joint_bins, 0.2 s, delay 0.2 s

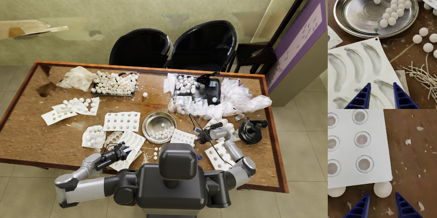R joints -29 -52 30 -88 -74 62 -137, 399 -225 33, 20 45 -87, 91 -41 0, 36. L joints 39 90 -5 -118 -5 -18 34, 276 298 135, 54 -58 -61, -73 -68 0, 31. Camera -90 9 1426, 48 3 -88, 1 -100 -2

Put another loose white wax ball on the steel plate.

127 130 129 131 129 127 127 89 128 128 128 128 128 128 128 75
